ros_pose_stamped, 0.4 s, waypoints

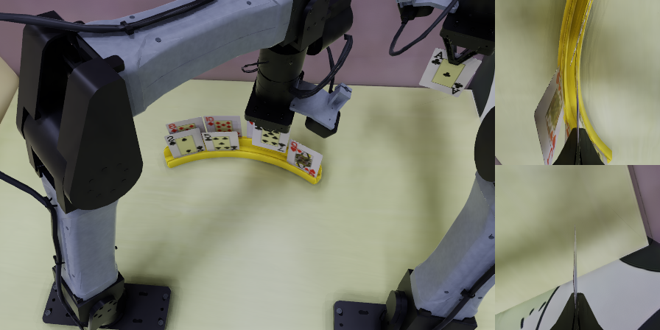R 360 -282 221, 5 -12 -99, 90 -43 10, 1. L 287 -14 129, 3 8 -100, -98 20 -1, 1. Camera -39 -24 611, 46 7 -89, 8 -100 -4
right_pose: {position: {x: 0.3602, y: -0.2816, z: 0.2207}, orientation: {x: 0.847, y: 0.528, z: -0.010, w: 0.063}}
right_gripper: {position: 0.0007}
left_pose: {position: {x: 0.2868, y: -0.0136, z: 0.1295}, orientation: {x: -0.633, y: 0.773, z: 0.025, w: 0.037}}
left_gripper: {position: 0.0007}

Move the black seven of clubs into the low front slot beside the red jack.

right_pose: {position: {x: 0.3602, y: -0.2814, z: 0.2207}, orientation: {x: 0.847, y: 0.528, z: -0.010, w: 0.062}}
right_gripper: {position: 0.0000}
left_pose: {position: {x: 0.2904, y: -0.0040, z: 0.1142}, orientation: {x: -0.636, y: 0.769, z: 0.047, w: 0.045}}
left_gripper: {position: 0.0000}
